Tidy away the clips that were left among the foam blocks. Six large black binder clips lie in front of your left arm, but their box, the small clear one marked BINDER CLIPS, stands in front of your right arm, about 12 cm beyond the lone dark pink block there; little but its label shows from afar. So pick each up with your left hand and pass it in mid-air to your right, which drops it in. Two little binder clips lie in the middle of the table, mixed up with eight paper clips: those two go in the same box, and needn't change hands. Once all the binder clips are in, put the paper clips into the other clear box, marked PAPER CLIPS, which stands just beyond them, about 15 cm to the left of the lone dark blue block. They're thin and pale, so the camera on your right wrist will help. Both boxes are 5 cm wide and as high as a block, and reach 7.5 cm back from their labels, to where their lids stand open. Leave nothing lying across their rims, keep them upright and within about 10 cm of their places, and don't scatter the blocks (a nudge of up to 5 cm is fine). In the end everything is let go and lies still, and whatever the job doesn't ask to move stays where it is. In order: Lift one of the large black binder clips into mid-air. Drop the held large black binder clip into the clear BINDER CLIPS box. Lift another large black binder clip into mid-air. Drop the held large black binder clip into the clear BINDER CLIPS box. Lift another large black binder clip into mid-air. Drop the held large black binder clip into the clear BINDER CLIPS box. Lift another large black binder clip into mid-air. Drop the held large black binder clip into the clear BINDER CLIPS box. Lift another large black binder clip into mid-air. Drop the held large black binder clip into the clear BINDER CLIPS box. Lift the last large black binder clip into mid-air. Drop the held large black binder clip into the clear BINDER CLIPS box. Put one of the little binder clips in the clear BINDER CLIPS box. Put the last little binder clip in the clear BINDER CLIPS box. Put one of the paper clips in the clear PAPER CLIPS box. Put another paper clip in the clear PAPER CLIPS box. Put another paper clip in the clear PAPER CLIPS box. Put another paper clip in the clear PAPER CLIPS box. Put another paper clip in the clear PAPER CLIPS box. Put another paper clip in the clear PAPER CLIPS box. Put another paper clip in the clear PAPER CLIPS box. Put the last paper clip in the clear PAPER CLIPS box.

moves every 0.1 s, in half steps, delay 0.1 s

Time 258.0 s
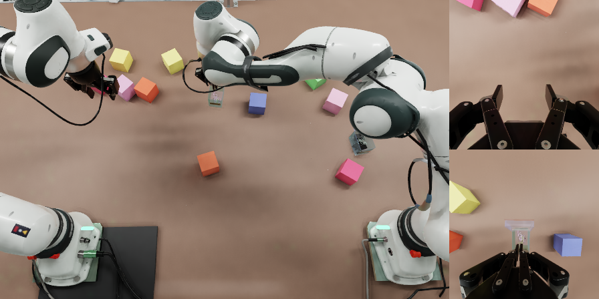C569 R489735403501600501599500488006e585640336 L406700373500600500599500489063e369587268

hold
hold
hold
hold
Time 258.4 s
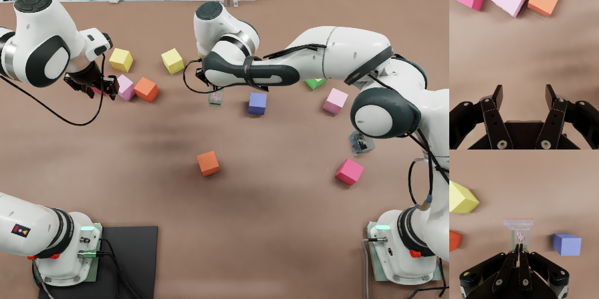C569 R489735403501600500599499488006e585639336 L406700373500600500599500489063e369587268

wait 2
R498508501501502502494
R498514501
R496534500501504502494
R496550500501506502494
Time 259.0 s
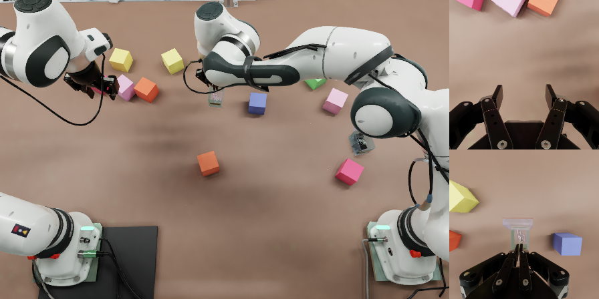C569 R489737402500600500599500488006e585639337 L406700373500600500599500489063e369587268

R495560503501508502494
R492566507503508501494
R491554509503508501494
R488538511503506501494
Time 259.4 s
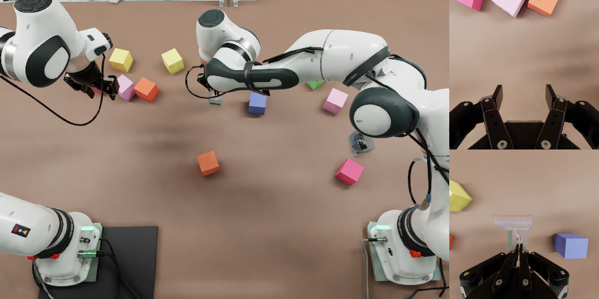C569 R490743401501600499599499487006e585640337 L406700373500600500599500489063e369587268

R488524511503506501494
R486514512503506501494
R484506513504506503494
R484502513504506503494
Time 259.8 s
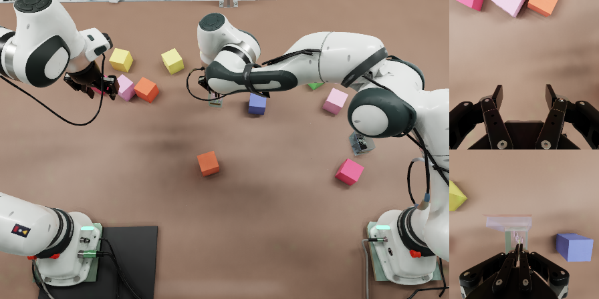C569 R490745401501600499599499486006e585642337 L406700373500600500599500489063e369587268

R486478512503502501514
R488454511503498501507
R489424508503498501507
R492402502
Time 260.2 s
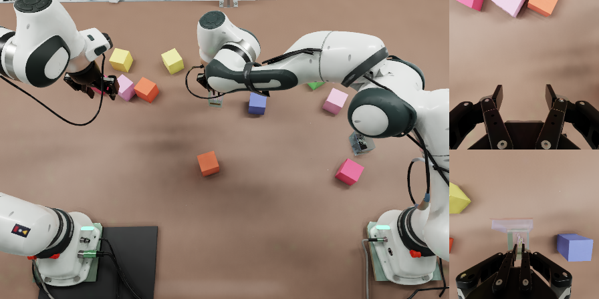C569 R489741403499600500599501485015e585640337 L406700373500600500599500489063e369587268

R507376485
R525362470499494498500
R563356436499490498500
R601356406498486496500
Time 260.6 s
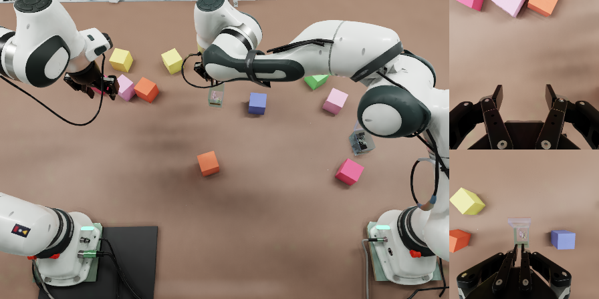C569 R489725402498600501599502485013e588632334 L406700373500600500599500489063e369587268

R638382377499484494500
R660404363502482495500
R670446357503482496532
R673478358504482495532
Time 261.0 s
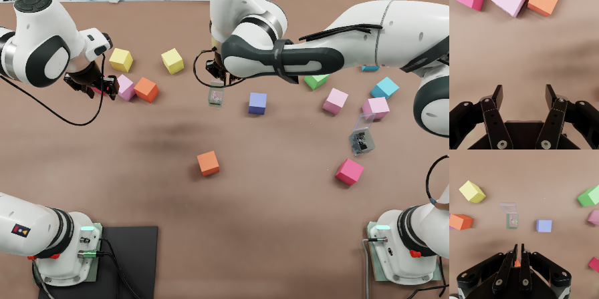C569 R502706387498600499600502492013e601610324 L406700373500600500599500489063e369587268

R662498371505484497532
R644504385505486497519
R601498422506488499507
R564492454507490501500
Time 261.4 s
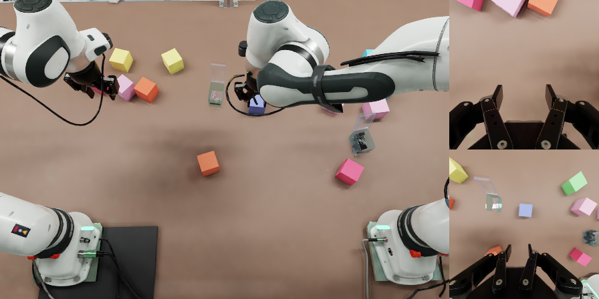C569 R527706365501600497600499499045e615593304 L406700373500600500599500489063e369587268

R528486480506492503500
R504486495505494504500
R493486504503494505500
R488486507503494505500
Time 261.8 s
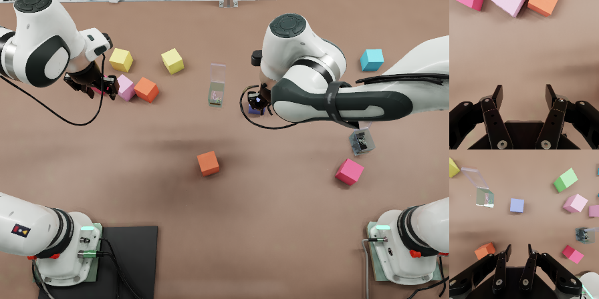C569 R532706362502600499600498499045e618590297 L406700373500600500599500489063e369587268

R487486505503494505500
R486486503503494505500
R488486502502496504500
R492488502
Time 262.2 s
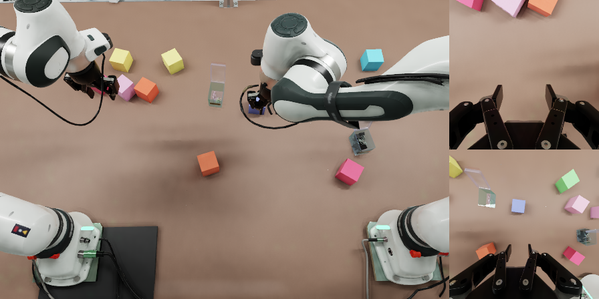C569 R530706363500600500600500501045e618590296 L406700373500600500599500489063e369587268

R496490502
R496494502
R499496503
hold
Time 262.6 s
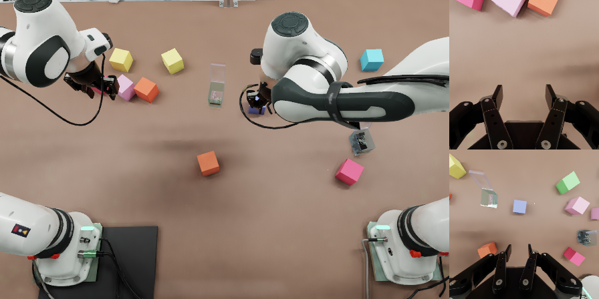C569 R530704363500600501600500502045e618590296 L406700373500600500599500489063e369587268

hold
hold
hold
hold
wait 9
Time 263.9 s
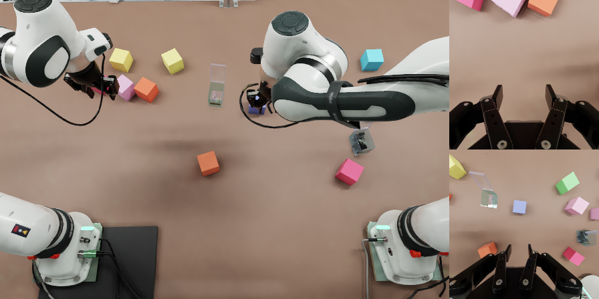C569 R530704363500600501600500502045e618590296 L406700373500600500599500489063e369587268

hold
hold
hold
hold
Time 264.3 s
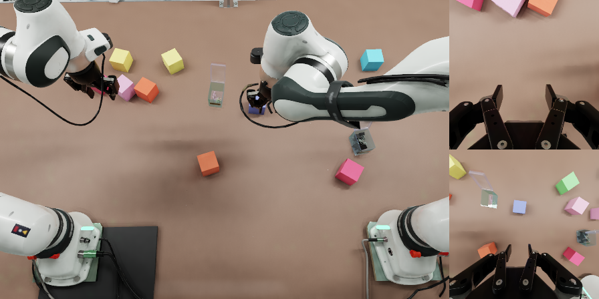C569 R530704363500600501600500502045e618590296 L406700373500600500599500489063e369587268

done
